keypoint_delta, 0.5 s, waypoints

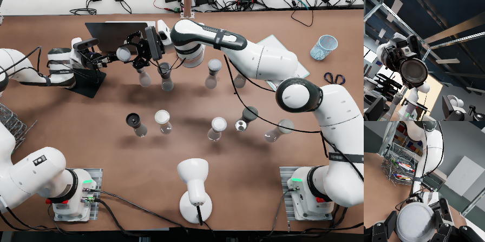R -262 766 552, -97 17 -15, -22 -54 81, 64. L -319 819 555, 85 -41 -33, -51 -49 -71, 89. Camera 1044, -2 95 32, 100 2 0

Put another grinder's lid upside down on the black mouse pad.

R495495493491455516509493445 L516477491471460517494469505
